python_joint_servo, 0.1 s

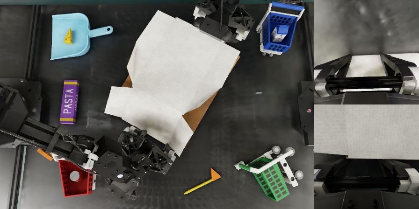R joints -40 16 14 14 63 -107, 214 -135 84, -19 10 -98, 49 87 -1, 64. L joints -23 27 16 38 50 72, -79 38 15, 40 -24 -89, 52 85 0, 64. Camera -165 8 802, 24 3 -97, 1 -100 -3
right.servo_j([-0.691, 0.284, 0.239, 0.246, 1.108, -1.863])
right.gripper.move(0.064)
left.servo_j([-0.401, 0.474, 0.273, 0.665, 0.864, 1.260])
left.gripper.move(0.064)

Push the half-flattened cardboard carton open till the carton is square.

right.servo_j([-0.703, 0.326, 0.167, 0.430, 1.217, -1.991])
left.servo_j([-0.388, 0.510, 0.211, 0.641, 0.901, 1.253])
left.gripper.move(0.063)
